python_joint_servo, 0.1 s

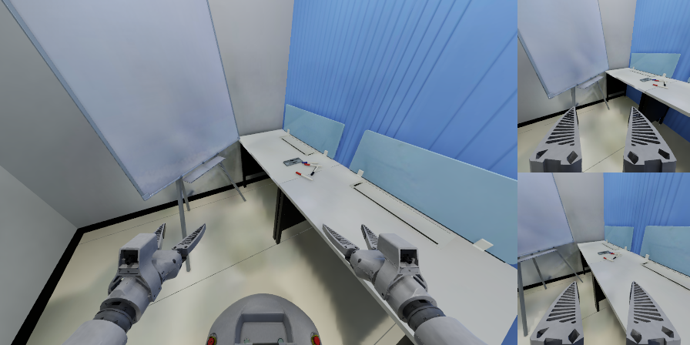R joints -128 4 9 -163 6 -16 6, 343 -262 222, 93 0 -36, -1 -100 -2, 119. L joints 129 -4 -9 -164 -4 16 -6, 344 266 232, 93 1 -35, 0 -100 -3, 119. Base. Camera 53 23 664, 81 -1 -59, -1 -100 0
right.servo_j([-2.240, 0.072, 0.150, -2.843, 0.109, -0.276, 0.108])
right.gripper.move(0.119)
left.servo_j([2.250, -0.073, -0.158, -2.864, -0.074, 0.274, -0.113])
left.gripper.move(0.119)
base.move(0.000, 0.000, 0.000)

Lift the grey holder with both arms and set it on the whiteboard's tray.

base.move(0.008, 0.005, -0.005)
